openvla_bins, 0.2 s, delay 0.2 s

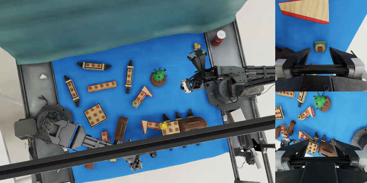R 232 -26 1154, -33 20 92, 86 -33 38, 66. L -27 329 1331, 1 21 98, 39 90 -20, 55. Camera 1399, 0 -21 -98

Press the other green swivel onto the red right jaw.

128 128 128 128 128 128 251 128 128 129 129 128 129 209
